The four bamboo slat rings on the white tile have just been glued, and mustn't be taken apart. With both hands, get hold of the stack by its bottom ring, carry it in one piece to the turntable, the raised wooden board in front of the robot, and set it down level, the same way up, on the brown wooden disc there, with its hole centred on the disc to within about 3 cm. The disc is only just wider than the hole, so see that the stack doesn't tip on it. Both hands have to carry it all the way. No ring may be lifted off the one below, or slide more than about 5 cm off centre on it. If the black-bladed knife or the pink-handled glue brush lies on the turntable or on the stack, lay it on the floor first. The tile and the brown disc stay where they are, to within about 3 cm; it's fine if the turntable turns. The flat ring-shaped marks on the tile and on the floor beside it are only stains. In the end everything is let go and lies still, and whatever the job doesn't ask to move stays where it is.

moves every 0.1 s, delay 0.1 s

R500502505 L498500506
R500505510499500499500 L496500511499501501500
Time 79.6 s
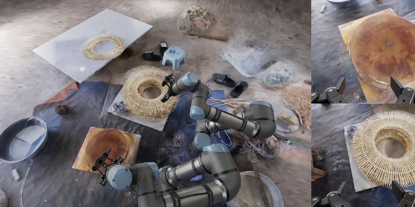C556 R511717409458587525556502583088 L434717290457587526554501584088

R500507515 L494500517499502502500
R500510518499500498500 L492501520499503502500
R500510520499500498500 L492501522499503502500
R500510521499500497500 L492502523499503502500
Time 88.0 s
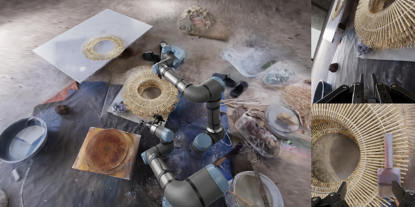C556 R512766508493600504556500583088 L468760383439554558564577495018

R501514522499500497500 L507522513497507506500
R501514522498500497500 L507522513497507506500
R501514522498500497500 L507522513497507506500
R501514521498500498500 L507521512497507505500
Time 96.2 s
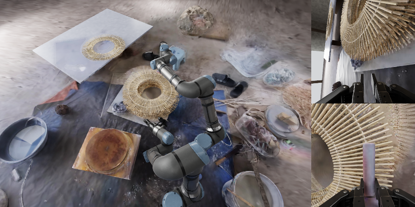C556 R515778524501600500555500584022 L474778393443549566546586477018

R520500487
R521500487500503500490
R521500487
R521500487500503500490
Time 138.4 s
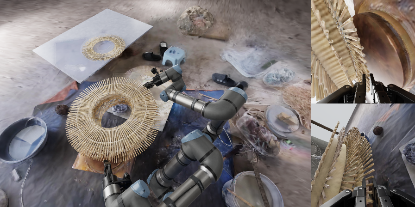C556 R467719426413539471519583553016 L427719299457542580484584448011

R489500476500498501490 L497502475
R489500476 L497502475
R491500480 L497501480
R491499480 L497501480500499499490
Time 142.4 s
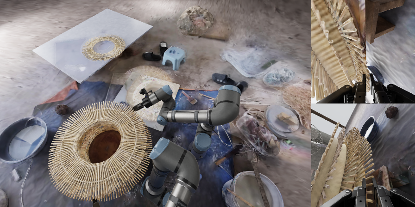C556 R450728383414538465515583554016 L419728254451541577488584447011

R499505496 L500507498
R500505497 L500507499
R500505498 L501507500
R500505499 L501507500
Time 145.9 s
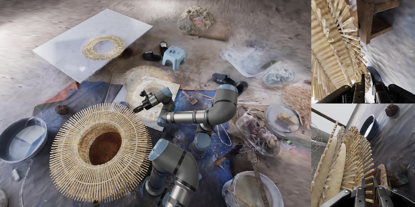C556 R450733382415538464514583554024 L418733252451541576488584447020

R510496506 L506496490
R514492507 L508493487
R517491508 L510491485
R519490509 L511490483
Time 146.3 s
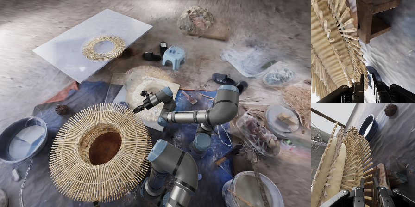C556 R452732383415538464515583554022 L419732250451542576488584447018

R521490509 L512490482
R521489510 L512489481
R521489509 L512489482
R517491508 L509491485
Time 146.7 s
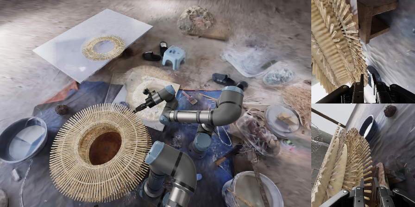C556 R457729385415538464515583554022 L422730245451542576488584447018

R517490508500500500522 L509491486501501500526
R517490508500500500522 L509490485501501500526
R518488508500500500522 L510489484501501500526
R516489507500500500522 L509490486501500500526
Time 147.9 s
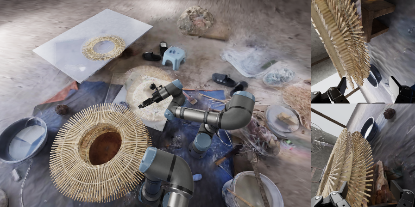C556 R468721390415538464515583553085 L428721236450541576488584447085

R503496502 L502498498
R502498502
R501498501
R501498501
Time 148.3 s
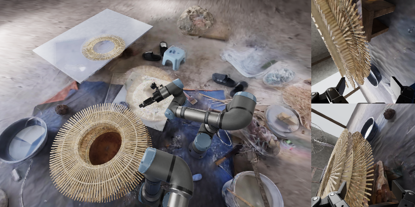C556 R468720390415538464515583553088 L429720235450541576488584447087

R501498501
R500499501
R500499501
hold
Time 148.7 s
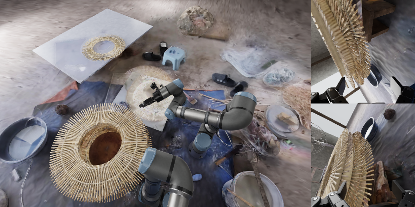C556 R469720390415538464515583553088 L429720235451541577488584447087

R500499502
R500499502
hold
hold
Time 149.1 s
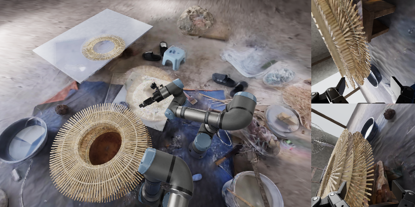C556 R469720390415538464515583553088 L429720235451541577488584447087

hold
hold
hold
hold
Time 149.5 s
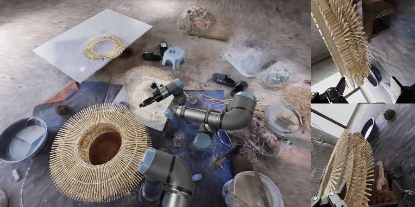C556 R469720390415538464515583553088 L429720235451541577488584447087

hold
hold
hold
hold
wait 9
done
